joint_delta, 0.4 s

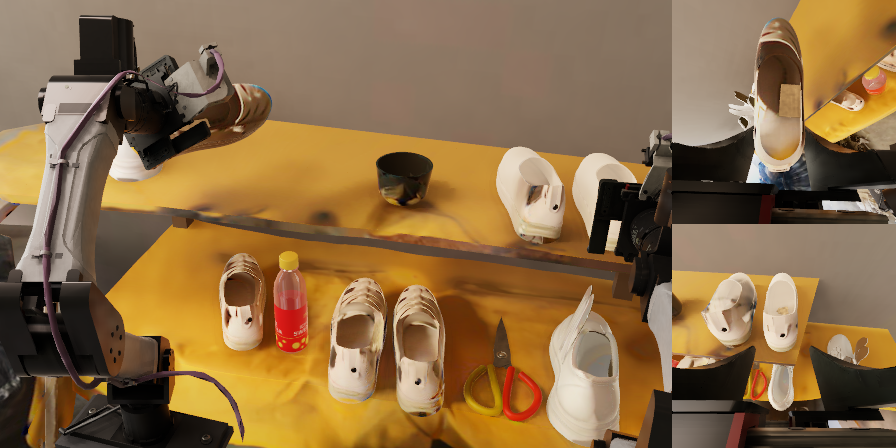R joints -3 40 37 -6 -9 -1, 301 -298 325, 98 11 -14, 11 -99 -1, 86. L joints 16 46 79 -59 18 63, 222 349 428, 91 -7 -42, -38 -56 -73, 67. Camera -592 -130 827, 82 23 -52, 27 -96 0

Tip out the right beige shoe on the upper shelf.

R500500507500499500501 L418512450614529520459
